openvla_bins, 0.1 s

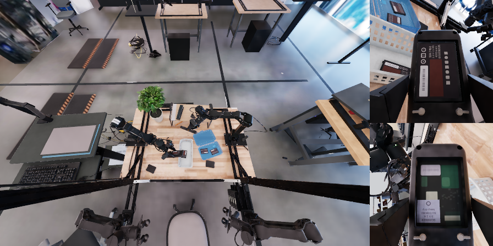R 37 53 899, -73 65 18, 32 11 94, 69. L -91 261 880, 79 56 24, -11 52 -85, 69. Camera 1051, -1 -44 -90

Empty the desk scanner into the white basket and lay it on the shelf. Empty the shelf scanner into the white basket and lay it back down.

134 112 136 151 127 124 176 144 128 121 112 146 141 176
